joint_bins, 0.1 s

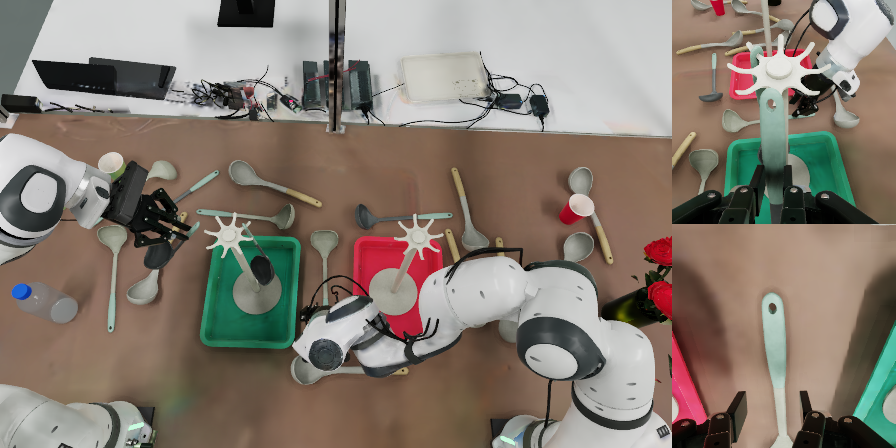R joints 23 39 44 -117 -82 130 -60, 329 4 53, 50 3 -87, -6 100 0, 48. L joints -20 -26 11 -137 -40 109 102, 396 315 389, -8 -68 -73, -99 11 1, 19. Camera 25 -16 1267, 42 0 -91, 4 -100 2

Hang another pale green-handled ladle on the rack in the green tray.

130 131 126 130 126 128 129 139 128 127 127 125 127 131 128 0
